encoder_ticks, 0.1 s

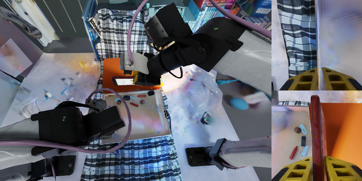R joints 43 94 91 -54 -17 -45, 271 -24 238, 18 57 -80, 98 -2 21, 13. L joints -68 83 59 -61 -13 -70, 128 116 107, 24 1 -97, 3 -100 0, 3. Camera 48 -1 561, 47 -5 -88, -5 -100 3
2537,3117,3086,1432,1855,1535,13,1270,2989,2717,1352,1900,1256,3

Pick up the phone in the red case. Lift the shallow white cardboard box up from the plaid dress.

2479,3251,3234,1329,1780,1601,0,1270,2989,2717,1352,1900,1256,0
